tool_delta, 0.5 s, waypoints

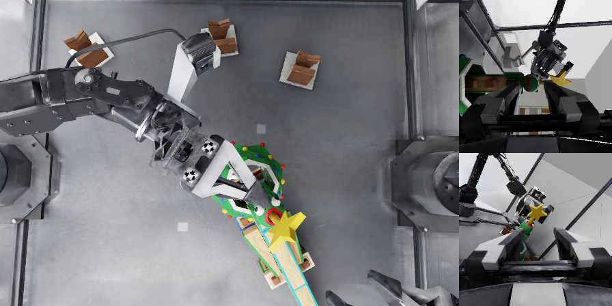R 126 323 -108, -75 -13 65, 57 -61 55, 46. L 35 361 -13, 84 10 -53, 6 -99 -9, 34. Camera 712, 1 100 9, 100 -1 0

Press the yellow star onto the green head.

R500500500500500500501 L501500500499501500501
